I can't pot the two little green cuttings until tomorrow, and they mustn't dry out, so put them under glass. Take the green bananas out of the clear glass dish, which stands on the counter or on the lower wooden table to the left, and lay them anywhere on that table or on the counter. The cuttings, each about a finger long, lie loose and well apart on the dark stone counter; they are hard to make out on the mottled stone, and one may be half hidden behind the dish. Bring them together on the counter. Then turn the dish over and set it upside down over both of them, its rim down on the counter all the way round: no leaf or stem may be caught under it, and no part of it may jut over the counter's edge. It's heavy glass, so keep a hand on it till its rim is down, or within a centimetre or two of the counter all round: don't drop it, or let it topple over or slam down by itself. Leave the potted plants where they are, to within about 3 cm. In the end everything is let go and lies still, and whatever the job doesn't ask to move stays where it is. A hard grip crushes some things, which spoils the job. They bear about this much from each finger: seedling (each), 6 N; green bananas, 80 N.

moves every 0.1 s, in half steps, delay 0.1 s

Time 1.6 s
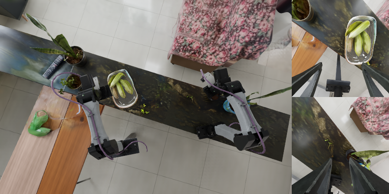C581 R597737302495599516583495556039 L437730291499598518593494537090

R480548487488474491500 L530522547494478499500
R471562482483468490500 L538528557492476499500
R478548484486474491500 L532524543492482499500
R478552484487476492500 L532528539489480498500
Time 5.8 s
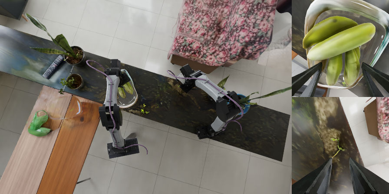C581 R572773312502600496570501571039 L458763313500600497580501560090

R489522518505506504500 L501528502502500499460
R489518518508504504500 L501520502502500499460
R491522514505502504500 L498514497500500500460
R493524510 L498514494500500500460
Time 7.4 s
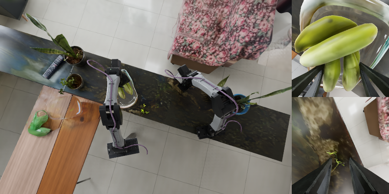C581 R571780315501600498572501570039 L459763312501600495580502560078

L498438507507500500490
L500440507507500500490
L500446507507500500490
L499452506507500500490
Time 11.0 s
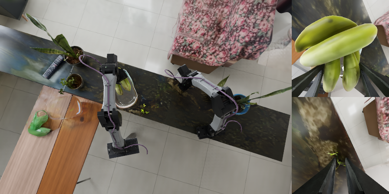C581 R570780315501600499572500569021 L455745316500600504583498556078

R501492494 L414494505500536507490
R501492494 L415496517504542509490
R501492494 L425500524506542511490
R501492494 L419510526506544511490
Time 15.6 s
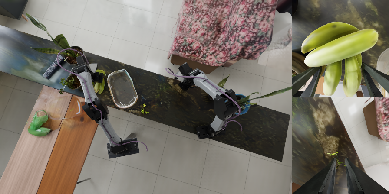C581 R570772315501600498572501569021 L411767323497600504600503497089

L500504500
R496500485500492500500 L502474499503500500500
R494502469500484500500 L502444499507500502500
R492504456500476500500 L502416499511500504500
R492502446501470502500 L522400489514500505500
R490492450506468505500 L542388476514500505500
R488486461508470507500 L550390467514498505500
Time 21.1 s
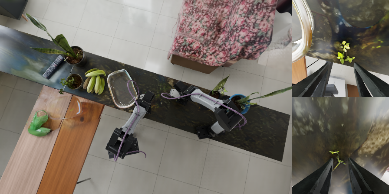C581 R566778292500600499536501593034 L497768270499600498600501500055

hold
hold
hold
hold
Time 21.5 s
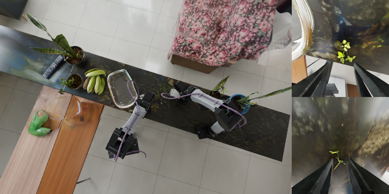C581 R566778292500600499536501593034 L497768270498600498600502500055

hold
hold
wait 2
R500484500 L504514505
R500470500 L506530508
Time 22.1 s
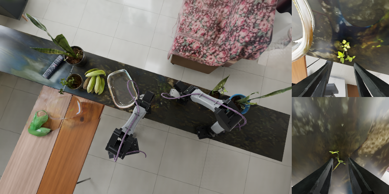C581 R566778292501600499536501593034 L497768270499600498600501500055

R501442502 L506536508
R498418507 L505542506
R497402510 L504542505
R502424506 L505534506
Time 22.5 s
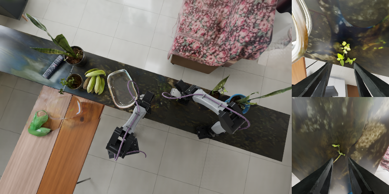C581 R566770291500600499536500593034 L497771270499600499600501500055

R521432504502510499500 L505532506
R536434505503518498500 L505532506
R542424513507526500500 L504536502
R548416524514532505500 L504536502
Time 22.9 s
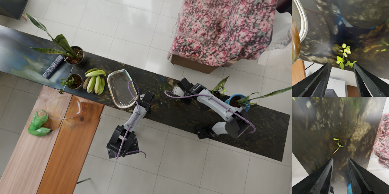C581 R569758292499600501542499591034 L497774270499600499600501500055

R553418527516536505500 L504534502
R548438521512532503500 L502530503
R548438524514534505500 L502528503
R548438527515536506500 L502526503
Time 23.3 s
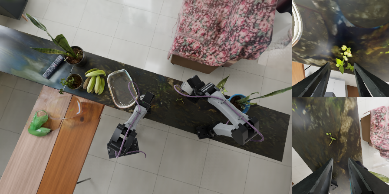C581 R576748294497600508555495583034 L498776270499600499600501500055

R543442528515532506500 L502526503
R546434531516534508500 L501524502
R547432530516534508500 L500524500
R542440529514532509500 L502524499
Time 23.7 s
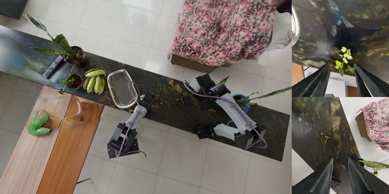C581 R584740297496599515569492572034 L498777271499600500600501500055

R544434529516532511500 L500522500
R547432530517532512500 L500520500
R542438529514530512500 L500520500
R542434529515530514500 L502518499
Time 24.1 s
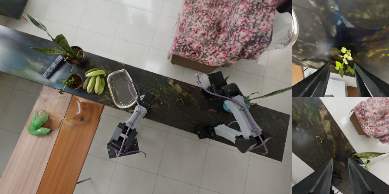C581 R593731300495597523581491558034 L498777271499600500600501500055

R542432529515530516500 L502518499
R535438526515528516500 L499516498
R539434526516528518500 L500508500
R534436525516526518500
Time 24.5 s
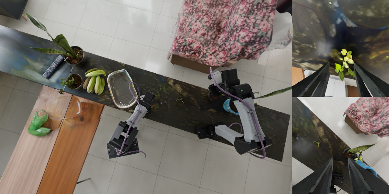C581 R601722303495595529590492542034 L498779270499600499600501500055

R532436526514524519500
R520452523511518514500
R513460520511514514500 L499504498
R512466519510512513500 L499504498
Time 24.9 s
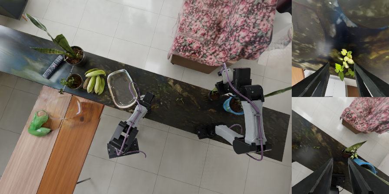C581 R608714305493593535596496529034 L498779270499600499600501500055

R513464520510512513500 L499504498
R512462523511510512500 L499504498
R508466524510508510500 L499504498
R507472522509506508500 L499504498
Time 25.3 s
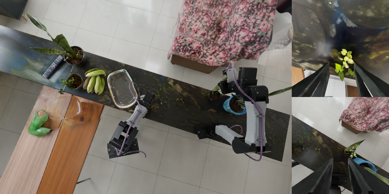C581 R610711306492592538597499524034 L498779270499600499600501500055

R507476522509506508500 L499504498
R508478524509506508500 L499504498
R508478524509508508500
R504478525508504507500
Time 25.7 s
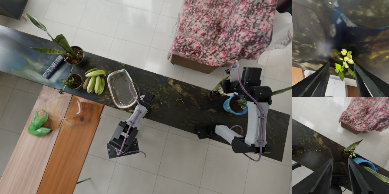C581 R612709306491591540598501520034 L498779270499600499600501500055

R500482523506502505500
R497486522506500505500
R498490521505500504500
R498490521505500504500 L499504498
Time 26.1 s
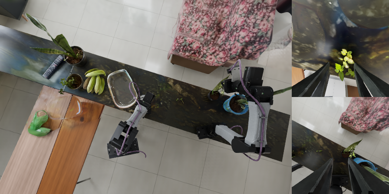C581 R612708306490591540598502519034 L498779270499600499600501500055

R498490521505500504500
R499490518505500504500
R498492514 L499504498
R498492511 L499504498
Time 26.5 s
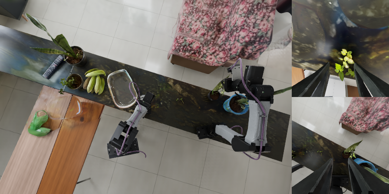C581 R612707308489591540598503519034 L498779270499600499600501500055

R499496508
R500498507
R501500504
R501500502
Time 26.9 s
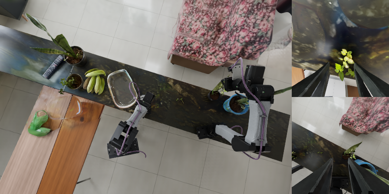C581 R612706309489590542598504519034 L498779270499600499600501500055

hold
hold
hold
L499502498499500498477
L499500498499500498477
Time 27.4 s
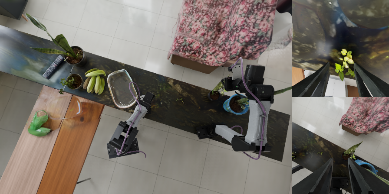C581 R612706309489590542598504519034 L498779271499600498600501500050

L497498500500500500488
L498498497
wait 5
L497498500500500500506
L499498498500500500506
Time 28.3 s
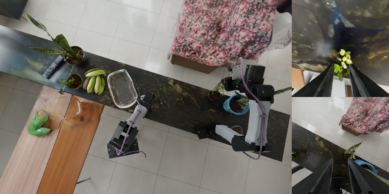C581 R612706309489590542598504519034 L498779271500600498600500500034

L499500498498500501496
L496500498500500503493
L496500498
hold
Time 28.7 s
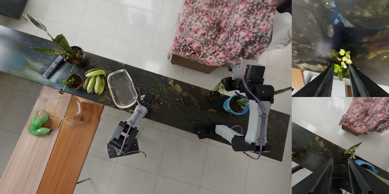C581 R612706309489590542598504519034 L499779271500600499600500500033

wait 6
L500492500
L503484500
L519468508
L534452515
L534454522
L525466524
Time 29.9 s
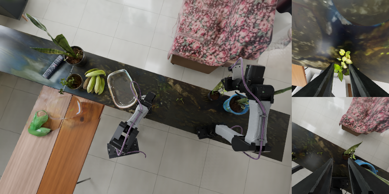C581 R612706309489590542598504519034 L500777270499600497600501498032

L508482511
L504488509
L507488512
L509488516
